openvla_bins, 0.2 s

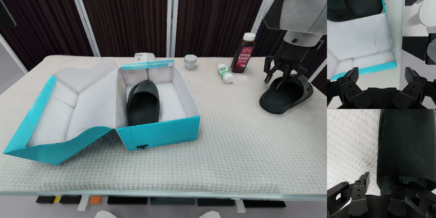R 439 -107 592, 0 71 70, 58 57 -58, 36. L -268 -118 223, 2 74 68, 1 68 -74, 85. Camera 381, 0 -71 -70

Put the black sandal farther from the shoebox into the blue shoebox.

128 128 128 127 127 127 0 128 128 128 128 128 128 255
